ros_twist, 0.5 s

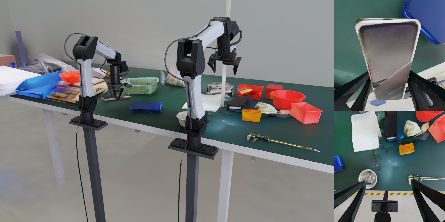R 273 -352 299, 45 3 -89, 2 -100 -2, 98. L 261 320 78, -6 1 -100, -55 -83 3, 73. Camera -938 -675 559, 83 44 -36, 46 -89 -1

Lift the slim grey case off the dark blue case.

right_twist: {linear: {x: 0.000, y: 0.000, z: 0.000}, angular: {x: 0.00, y: 0.00, z: 0.00}}
right_gripper: {position: 0.098}
left_twist: {linear: {x: -0.009, y: 0.030, z: -0.068}, angular: {x: 0.00, y: 0.00, z: 0.07}}
left_gripper: {position: 0.032}
